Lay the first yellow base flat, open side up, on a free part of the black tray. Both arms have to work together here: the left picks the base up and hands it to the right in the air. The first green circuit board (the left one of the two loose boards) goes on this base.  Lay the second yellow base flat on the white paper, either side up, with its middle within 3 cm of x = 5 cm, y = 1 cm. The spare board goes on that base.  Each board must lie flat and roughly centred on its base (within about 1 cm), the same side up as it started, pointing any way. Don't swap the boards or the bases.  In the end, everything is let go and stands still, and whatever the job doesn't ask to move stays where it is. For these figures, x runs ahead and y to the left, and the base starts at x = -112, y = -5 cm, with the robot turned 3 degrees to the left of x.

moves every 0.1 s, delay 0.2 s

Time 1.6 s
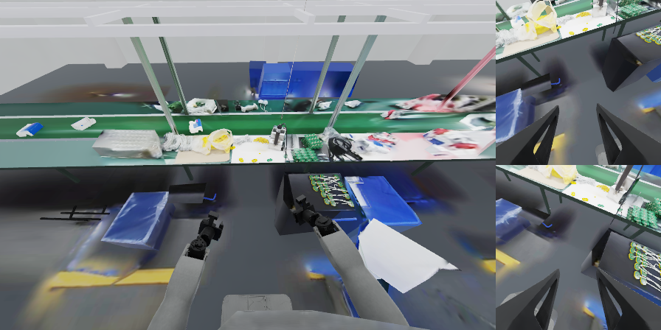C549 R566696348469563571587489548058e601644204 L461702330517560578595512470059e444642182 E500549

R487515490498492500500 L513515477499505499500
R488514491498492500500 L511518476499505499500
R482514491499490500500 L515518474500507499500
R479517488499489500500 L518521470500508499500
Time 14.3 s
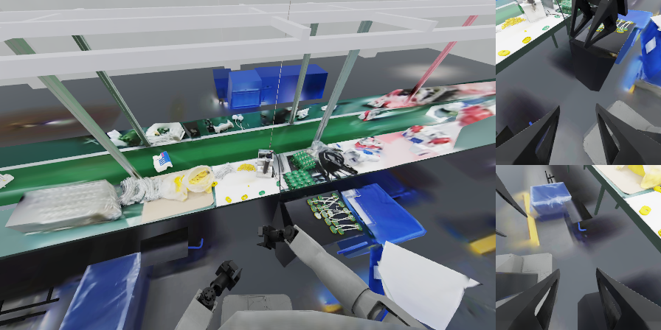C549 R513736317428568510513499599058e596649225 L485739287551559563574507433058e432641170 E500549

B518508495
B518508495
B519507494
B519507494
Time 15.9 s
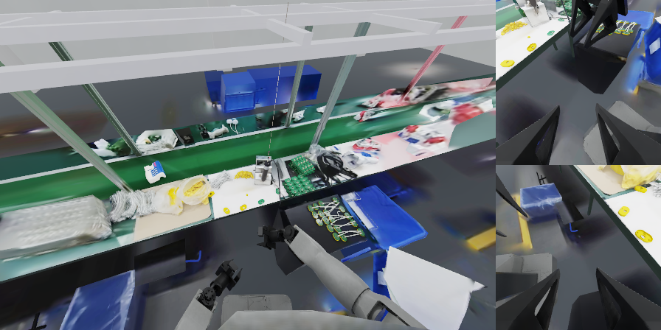C549 R509740316428568510513499599058e592652225 L482742286551559563574507433058e429644169 E500549

B518507494
B518507494
B518507495
B518507495
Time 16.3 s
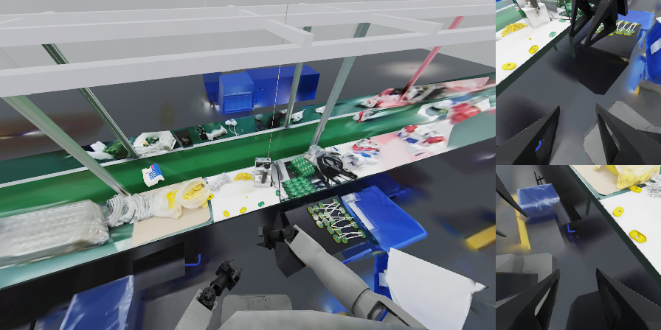C550 R511739314428568510513499599058e595652222 L484741283551559563574507433058e432643166 E500549

B518507495
B518507495
B518507494
B518507494
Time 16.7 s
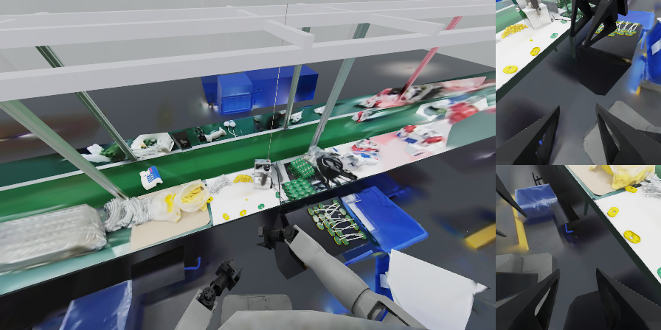C549 R513738317427568509511499599058e597651227 L486740286550559563575507434058e435642168 E500549

B519508494
B519508494
B519508495
B518507495
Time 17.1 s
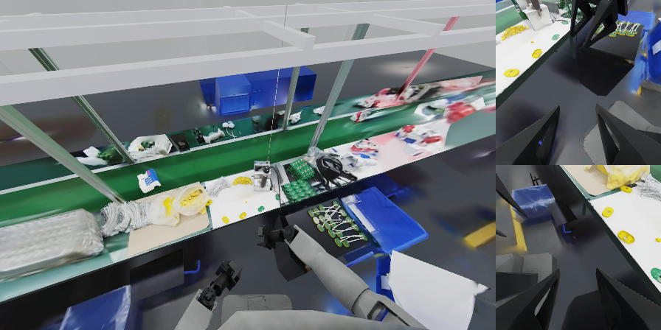C550 R509737316428568510512499599058e593650225 L482740286551559563574507433058e430642168 E500549

B518507495
B518507495
B518507494
B518507494
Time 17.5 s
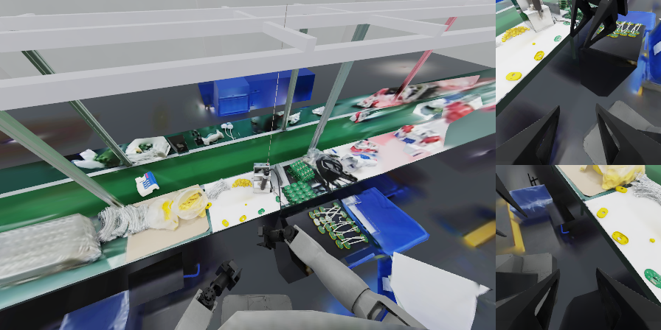C549 R512740314428568510512499599058e595653223 L484743284551559563574507433058e432644166 E500549

B518507494
B518507494
B518507495
B518507495
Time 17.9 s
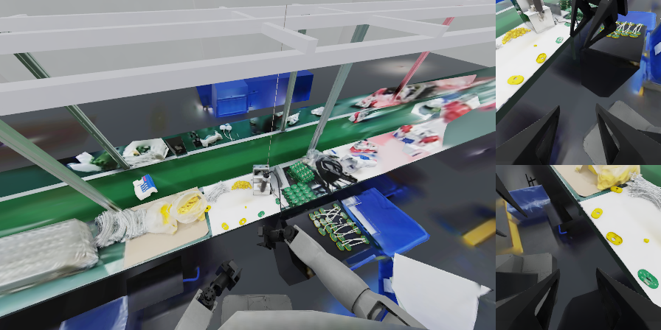C549 R511736318428568510513499599058e594649227 L483739288551559563574507433058e431640171 E500549

B518507495
B518507495
B519507494
B519507494
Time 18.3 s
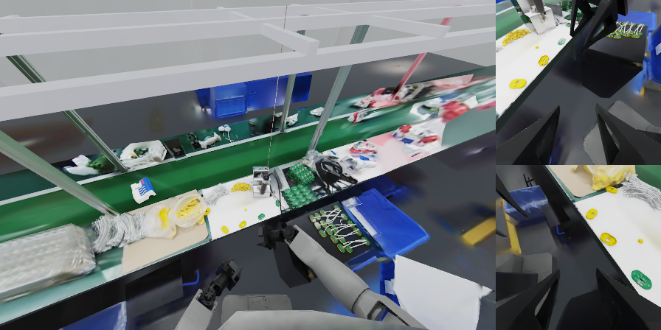C549 R513738317428568510513499599058e596651226 L485740287551559563574507433058e433642169 E500549

B519507494
B519507494
B518507495
B518507495
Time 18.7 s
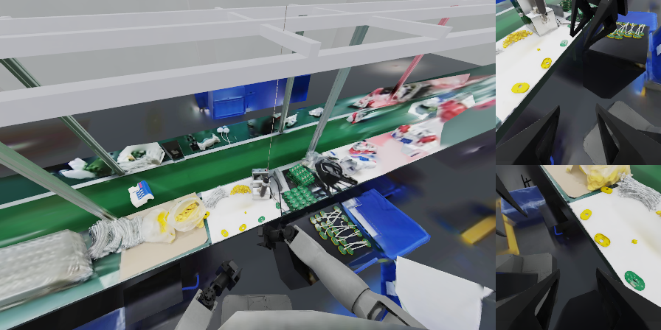C549 R512736319428568510513499599058e595649228 L485739289551559563574507433058e432641171 E500549

B518507495
B518506494
B518506494
B519506494
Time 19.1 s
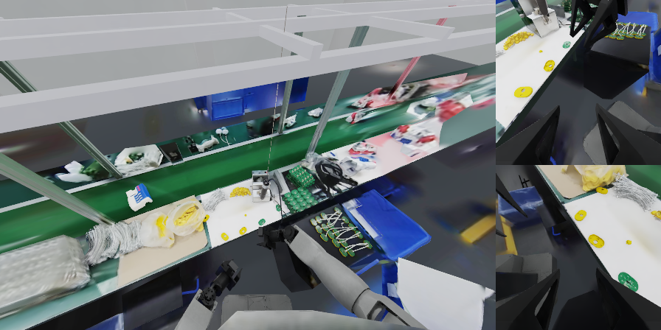C549 R516733319428568510513499599058e599646227 L488736288551559563574508433058e436637171 E500549

B519506495
B519506495
B519506495
B519505495
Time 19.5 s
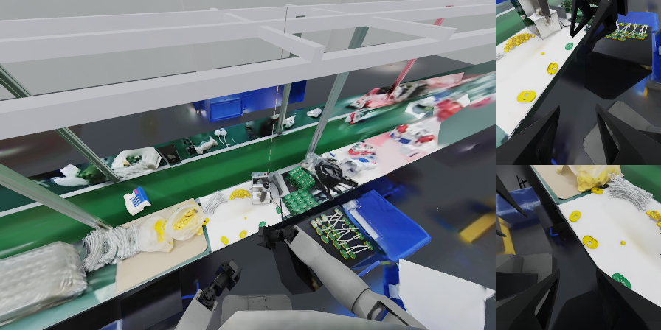C549 R512733323427568508511499599058e597645233 L485735292550559564575507434058e436637174 E500549

B519505495
B519505494
B519505494
B519506494
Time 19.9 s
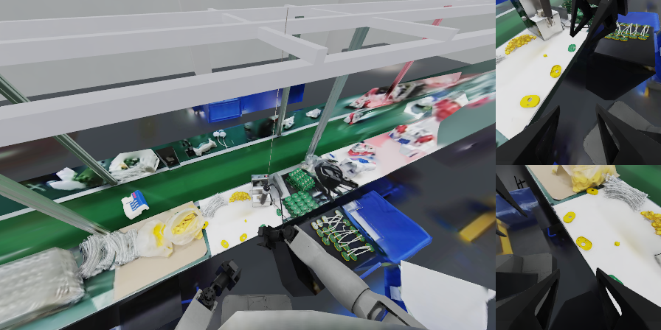C550 R516737318428568510512499599058e599650226 L488740287551559563574507433058e437642170 E500549

B519506494
B519506495
B519505495
B519505495
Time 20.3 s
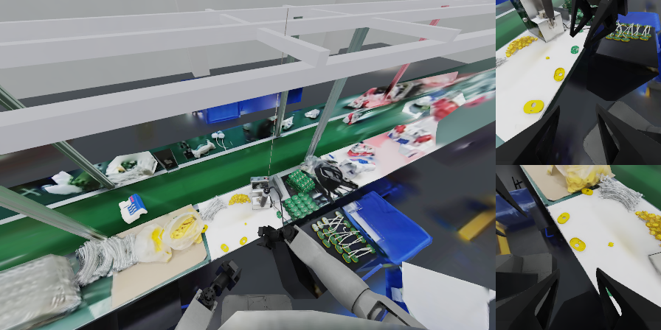C549 R513737319428568510513499599058e596650228 L485740289551559563574507433058e433642171 E500549

B519505494
B519505494
B519505494
B519505495
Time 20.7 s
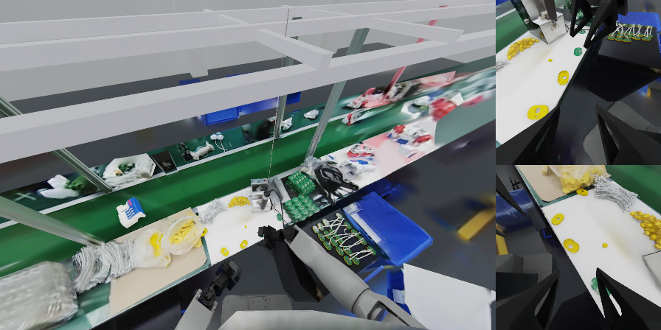C549 R513741318428568510513499599058e596654227 L485743288551559563574508433058e433645170 E500549

B519505495
B519505495
B519506494
B519506494
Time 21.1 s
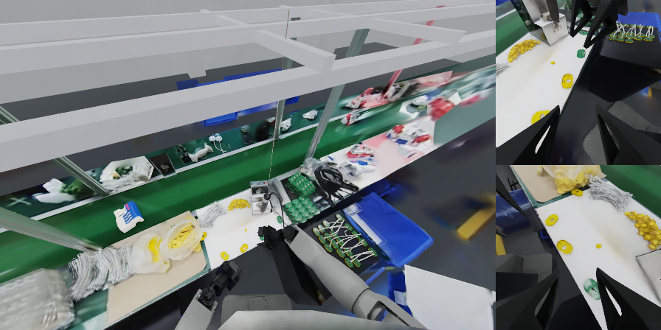C549 R513736316428568509512499599058e597649225 L486738285551559563574508434058e435640168 E500549

B519506494
B519505494
B519505495
B519505495
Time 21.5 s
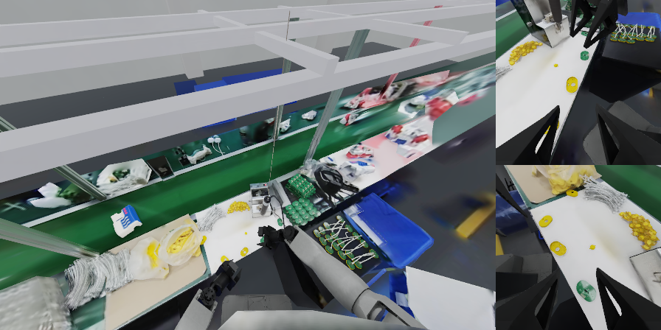C549 R515738318428568509512499599058e599651226 L488741287551559563574508434058e436643169 E500549

B519505495
B519505495
B514504496
B509502498
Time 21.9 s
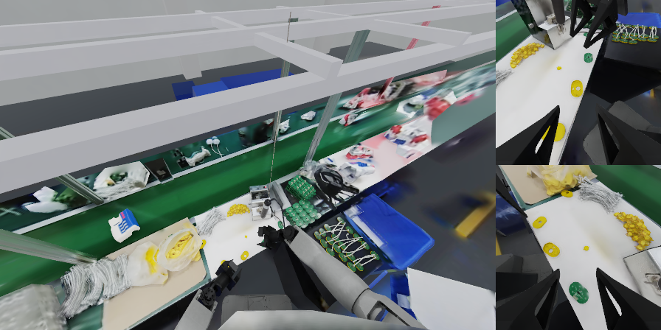C549 R512737317428568509512499599058e596650226 L485740287550559563574508434058e434642168 E500549

hold
hold
hold
hold
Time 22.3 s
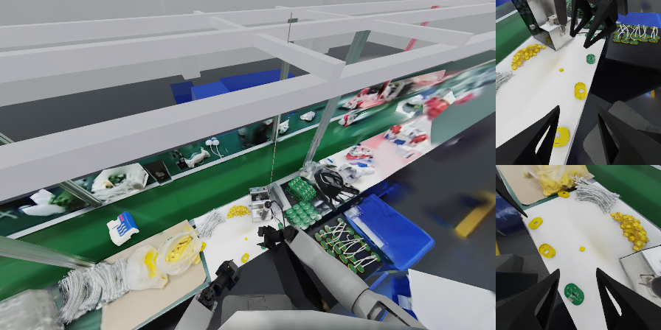C550 R511734316428568510513499599058e594647225 L483737286551559563574507433058e432638169 E500549

L501504501
L503507503
L506514505
L510515510
L510513511
L508510509
L506509507
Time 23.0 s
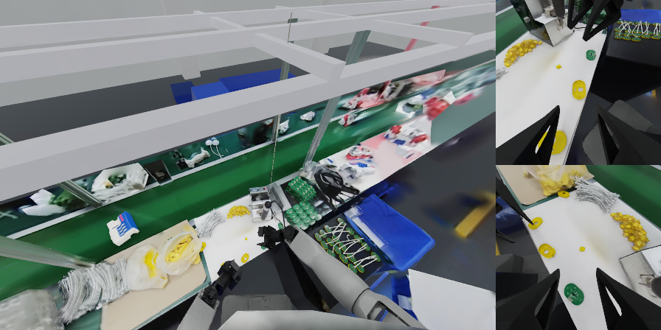C550 R511734316428568510513499599058e594647225 L485743287551559562574507433058e434640172 E500549

L504508505
L504507504
L505505504
L504504503
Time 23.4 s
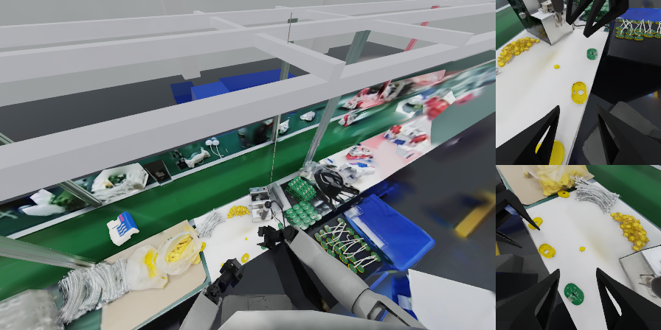C550 R511734316428568510513499599058e594647225 L487746289551559563574507433058e436642175 E500549

L504504503
L504505504
L504503503
L503500503
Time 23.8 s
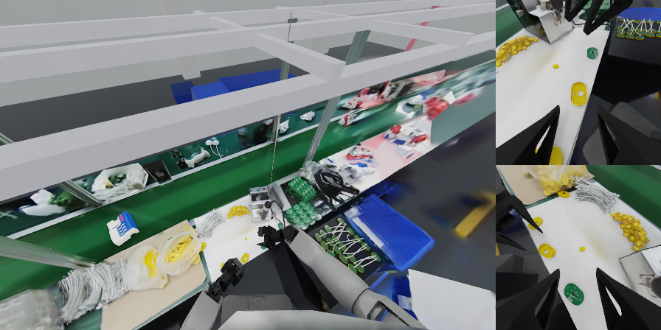C550 R511734316428568510513499599058e594647225 L487748290551559563574507433058e438643177 E500549

L502500501
hold
L502499501
L502499501
L502500501
hold
hold
L502499501
L501499501
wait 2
L503502503
L505504505
L508506508
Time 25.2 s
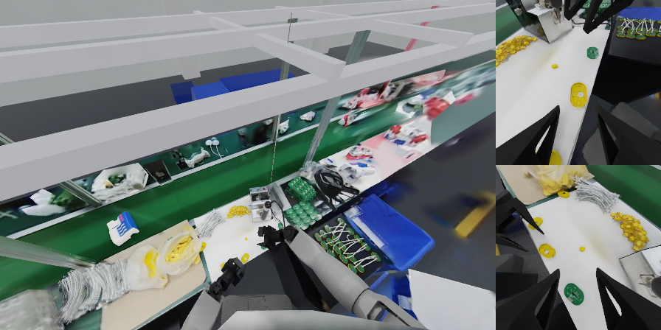C550 R511734316428568510513499599058e594647225 L488748290551559563574507433058e439644178 E500549

L511507510
L509506510500499500500
L507504508
L503504503499500500495
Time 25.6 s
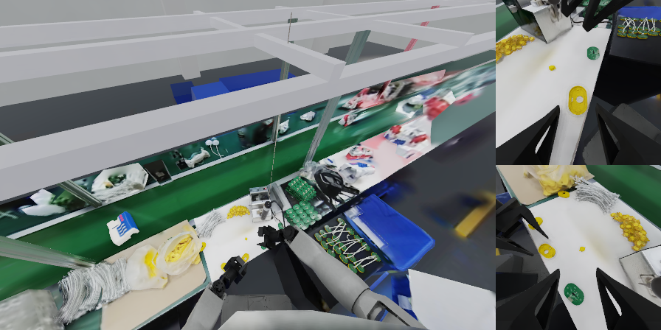C550 R511734316428568510513499599058e594647225 L491751294550559563574507433058e441645181 E500549

L501505500499500500495
L500504499500500500495
L500503499500500500495
L501501500500500500495
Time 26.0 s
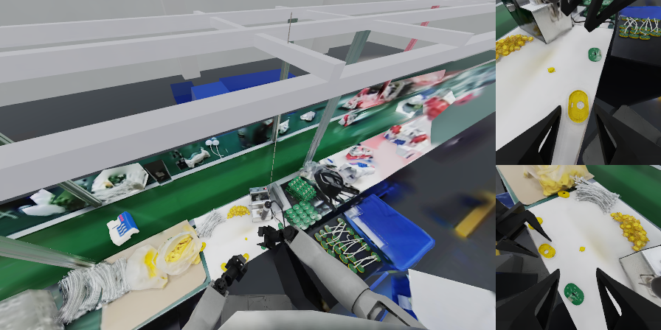C550 R511734316428568510513499599058e594647225 L492752294550559563575507434053e442646183 E500549

L501500501500500500495
L501500500500500500495
L501500500500500500495
L500501500500500500495
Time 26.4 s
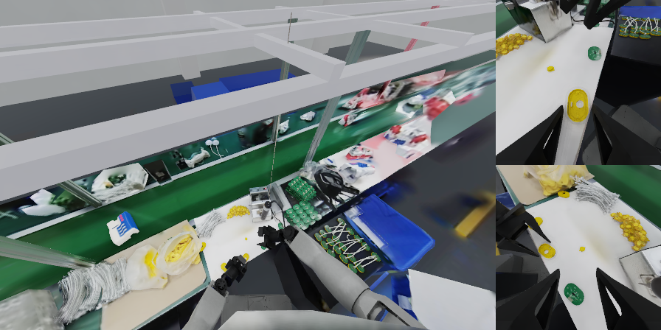C550 R511734316428568510513499599058e594647225 L492753295550559563575507434045e442646183 E500549

L501501500500500500495
L501500500500500500495
L501500500500500500495
L501500500500500500495
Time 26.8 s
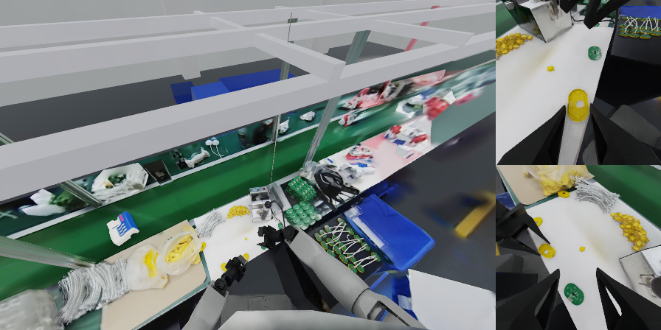C550 R511734316428568510513499599058e594647225 L492753295550559563575507434036e443646183 E500549

L501500500500500500495
R498500499499498500500 L499497498500500500495
R496499497499497500500 L497494495499500500495
R492498494499494501500 L491486491499501500495
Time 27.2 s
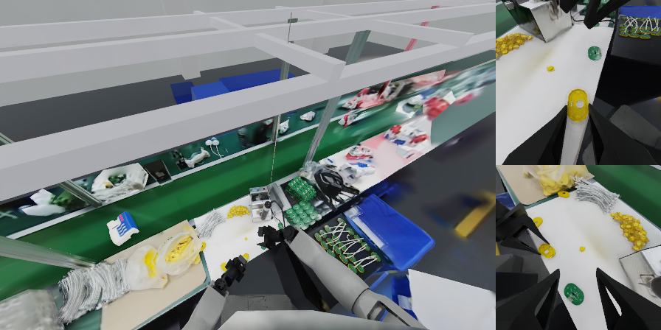C550 R511734316428568509512500599058e594647225 L492752295550559563575507434034e442646182 E500549

R489497492499492501500 L486482484499501500508
R484497489499488500500 L482483484499504500500
R481496487499485500500 L483486487499506501500
R478494487499484500500 L486491497499510501500
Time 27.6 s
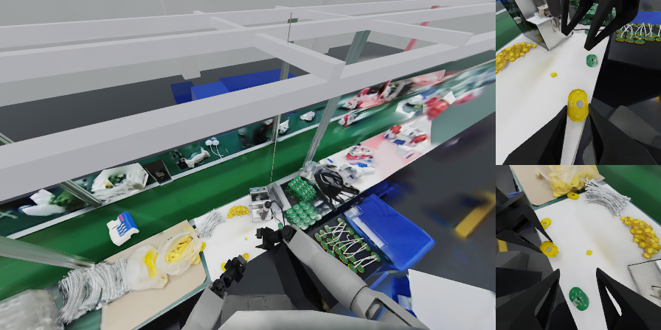C550 R507734311427568498500502600058e593646228 L490744291553558562573507432034e437644179 E500549

R478493488498484500500 L489493506500513500500
R480493489498486500500 L489494514501516500500
R482495491499488500500 L489494517501517500500
R485497492500490500500 L489495516501516501500
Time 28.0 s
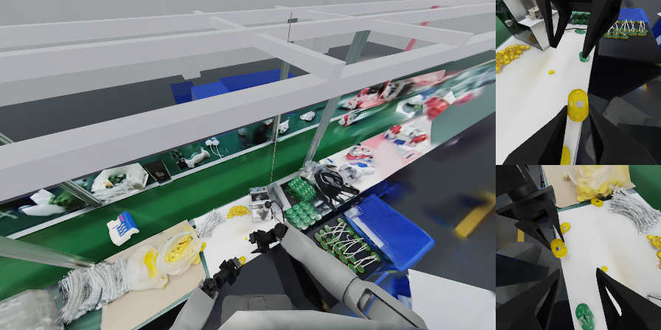C550 R498732304429568479477506597058e590646233 L487742291563559551559506420034e429642181 E500549

R488500493500492500500 L489497514501514501500
R493501496500496500500 L493498508501508501500
R494504498 L495500505500505501500
R495506498500499500500 L497500501500504500500
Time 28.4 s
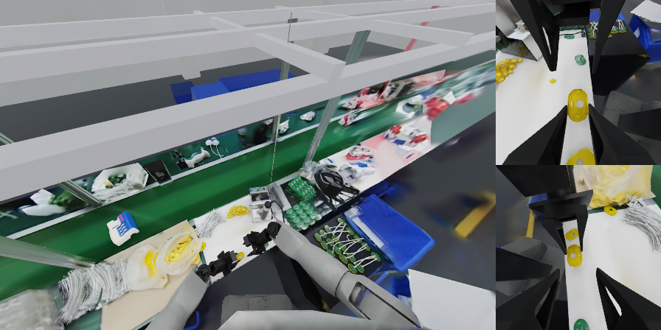C550 R493731301432568472466506594058e587646237 L483740296571559539543507410034e422642190 E500549

R495507497 L499500500500504499500
R494505498 L497500502500503500500
R494504500 L497500503499503500500
R495505500 L497499503500503500500
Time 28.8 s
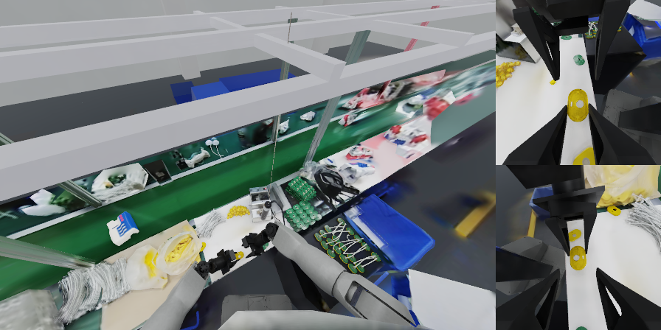C550 R491733299432567470465507594058e584646237 L484740296573559535539507408034e421642193 E500549

R495506499 L497499503500503500500
R497504500 L498500501
R498501500 L498501500
hold
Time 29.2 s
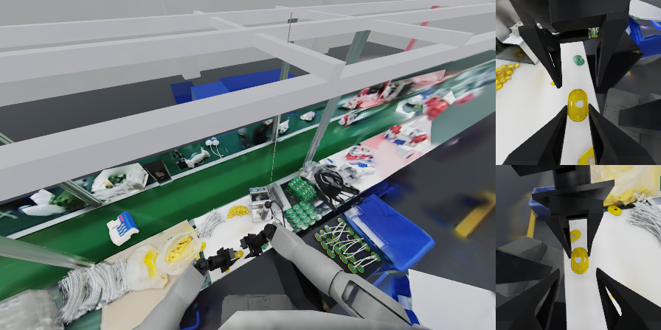C550 R489735299432567470465507594058e583646238 L483740297574559533536507407034e420642195 E500549

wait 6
R498504500
R496507500500499499500
R495509498
R493507499
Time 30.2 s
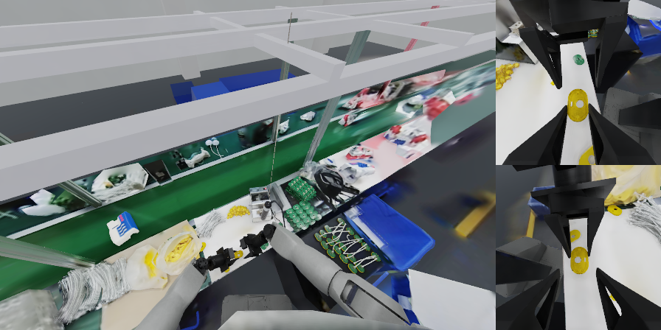C550 R489737299433568470465507594058e581646238 L483740297574559532535507407034e420642195 E500549

R494506499
R496507499
R498504499
R497504499
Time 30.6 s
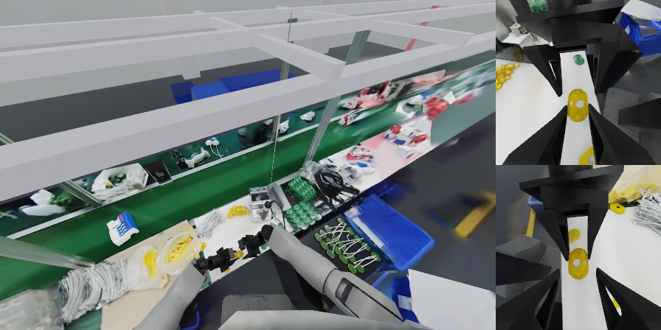C550 R487739299433568470465506593058e578647239 L483740297574559532535507407034e420642195 E500549

R496506499
R497505499
R498502499499500500495
R499500500500500500495
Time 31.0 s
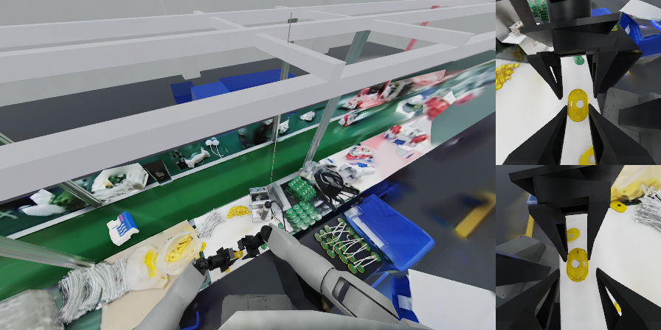C550 R486741298433568470465507593058e577647240 L483740297574559532535507407034e420642195 E500549

R500500500500500500495
R500500499500500500495
R501501499499500500495
R501501499499500500495
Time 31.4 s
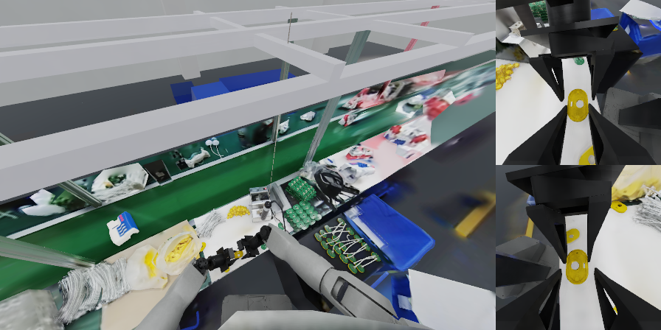C550 R486741298433568470465507593049e576647240 L483740297574559532535507407034e420642195 E500549

R500500500500500500495
R500500499500500500495
R500500499500500500495
R500501499500500500495
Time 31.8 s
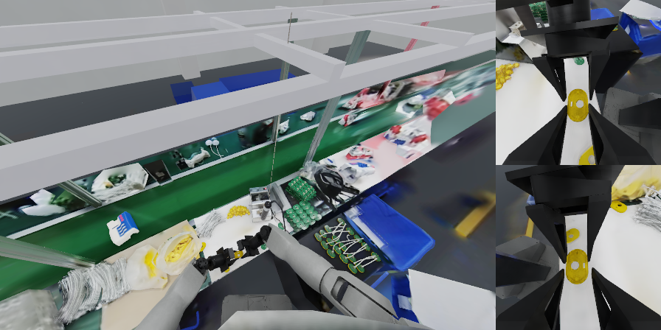C550 R486741299433568470465507593042e576647240 L483740297574559532535507407034e420642195 E500549

R501501499500500500495
R501501499499500500495
R501501499500500500495
R500500499500500500495
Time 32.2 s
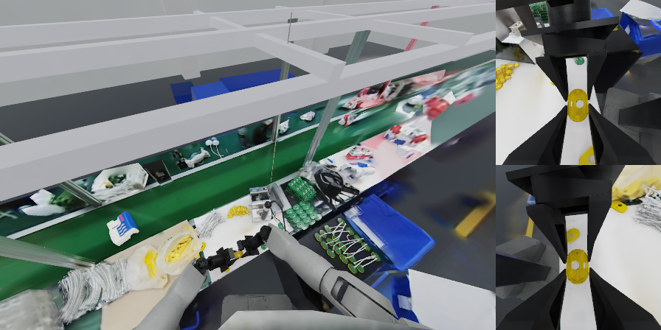C550 R486741298434568470465507593034e576647240 L483740297574559532535507407034e420642195 E500549

R500500500500500500495
R501501500500501500495
R501501499500501500508
hold
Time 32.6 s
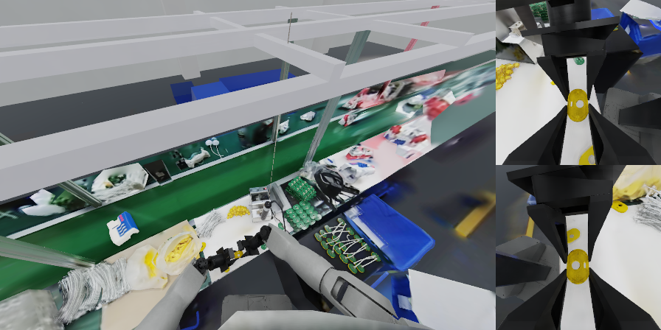C550 R486741298434568470465507593034e576647240 L483740297574559532535507407034e420642195 E500549

hold
hold
L500500500500500500514
hold
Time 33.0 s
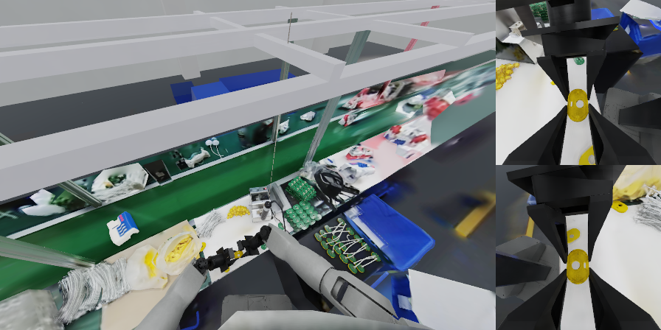C550 R486741298434568470465507593034e576647240 L483740297574559532535507407034e420642195 E500549

L500500500500500500495
L500500500500500500495
L500500500500500500495
hold
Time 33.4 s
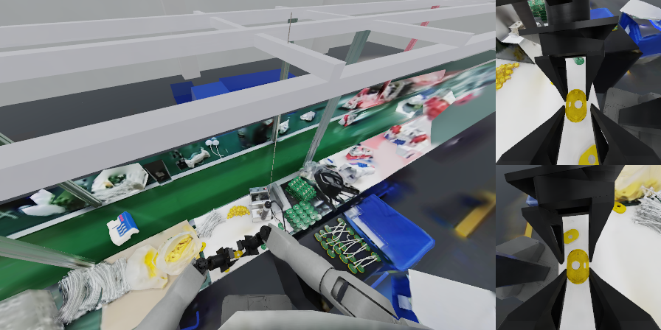C550 R486741298433568470465506593034e576647240 L483740297574559532535507407036e420642195 E500549

hold
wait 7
L498497499
L495494498
L489487497500500501506
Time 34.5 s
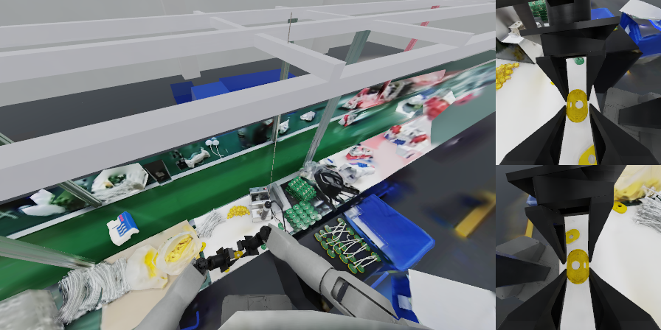C550 R486741298433568470465506593034e576647240 L483740297574559532535507407037e419642194 E500549

L484484492499499501506
R504500502 L482487491499497501530
R508500504 L484493488499495502528
R518500506500501500500 L489500487498491503515
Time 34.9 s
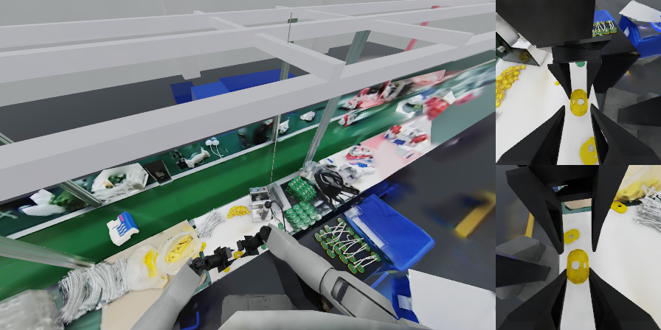C550 R486741298433568470465506593034e577647240 L478733296574559533536507407053e415640191 E500549

R529501508500503500500 L492504485497488503500
R533502504500507500500 L493507482497485503500
R532504498499510499500 L493508480496483504500
R532506489499514500500 L492509477495482504500
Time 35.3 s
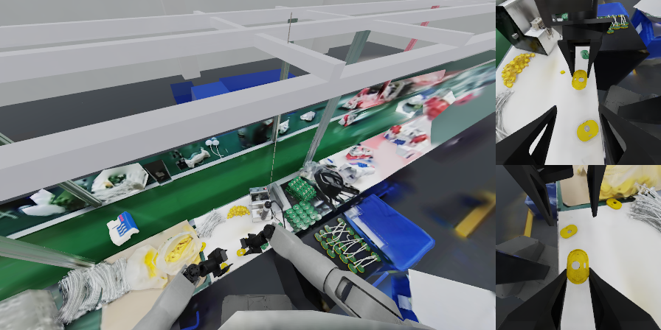C550 R493740302431568474470505595034e582647237 L472734292564563544551508414068e415637182 E500549

R534506486499517500500 L493508477495482503500
R538506484499518500500 L492508479495482502500
R541507485499519499500 L492508480495482502500
R526504489499511499500 L496505487497489502500
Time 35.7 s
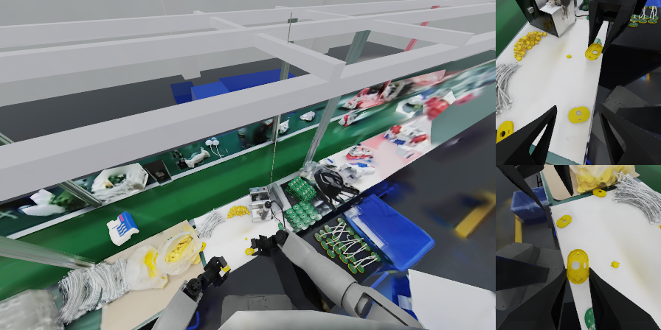C550 R506741300427568491493506600034e591647226 L468737285547570554571506430068e421635170 E500549

R524503488499511500500 L498504488496490501500
R528501493500516501500 L493505489496487502500
R519499495500511501500 L493502494498490502500
R525507486498510499500 L499504490497492500500
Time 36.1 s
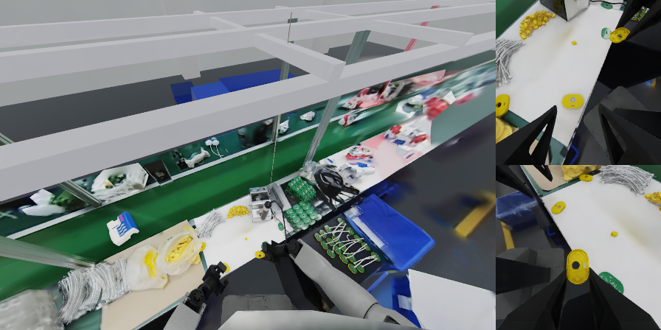C550 R516741300426567509515504599034e599646214 L464739281534574558582506444068e427634163 E500549

R532507490499516499500 L497506489496491500500
R536505493500520500500 L498508494497491501500
R537510486498519500500 L501511499498493500500
R534512488498519500500 L504515507499496500500
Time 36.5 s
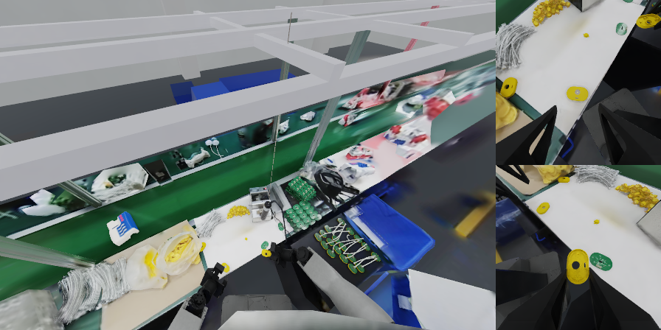C550 R528742298430567523536505593034e602644203 L463741277527576559588505453068e432634161 E500549

R533512490499519500500 L504518513
R531511494499519501500 L504512515
R529512496499519501500 L504506513
R525514496500519501500 L503502506
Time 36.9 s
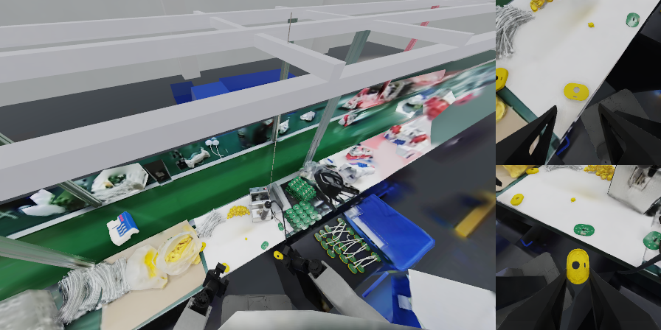C550 R545747296440568541561506579034e602643193 L463748279525578558590504457068e436637163 E500549

R525516497500520501500 L502501502
R525518499499520501500
R525520499499519501500
R524519503500519501500
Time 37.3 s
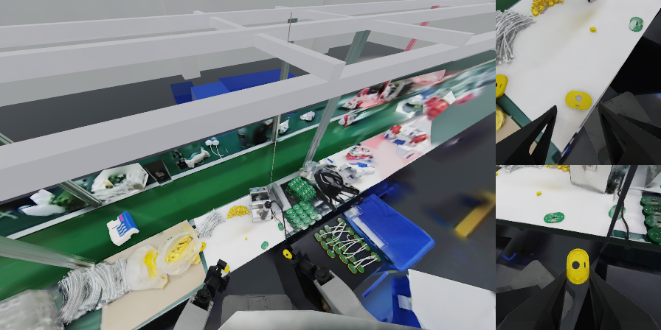C550 R558753298454568557581506559034e597643187 L464747282525577559590504457068e437638165 E500549

R524520505500520501500
R523521506500520501500
R521523507500520501500
R522521511501520501500
